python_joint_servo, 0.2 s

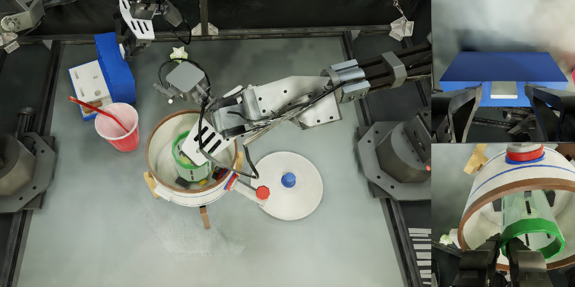R joints 12 10 -4 -25 69 60, -21 5 209, 31 36 -88, -76 65 -1, 4. L joints 41 28 -13 9 99 21, 287 204 112, -16 39 -91, -93 -38 0, 51. Camera -317 -14 778, 44 -1 -90, -3 -100 0
right.servo_j([0.213, 0.175, -0.064, -0.441, 1.197, 1.047])
right.gripper.move(0.004)
left.servo_j([0.712, 0.480, -0.223, 0.165, 1.725, 0.363])
left.gripper.move(0.051)

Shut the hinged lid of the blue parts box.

right.servo_j([0.205, 0.168, -0.055, -0.426, 1.192, 1.047])
right.gripper.move(0.000)
left.servo_j([0.712, 0.482, -0.217, 0.165, 1.723, 0.356])
left.gripper.move(0.052)
